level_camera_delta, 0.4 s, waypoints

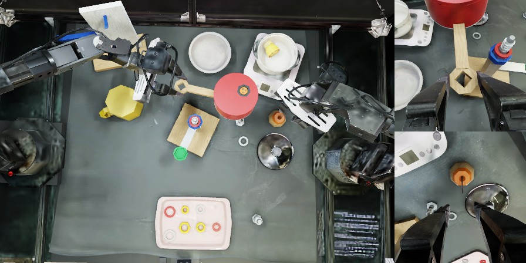R 254 738 111, -2 100 2, 75 3 -66, 31. L -34 690 174, 79 56 -25, -27 -6 -96, 36. Camera 860, 1 100 9, 100 -1 0

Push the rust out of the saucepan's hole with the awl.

R503507501499499497499 L451578575506454509464
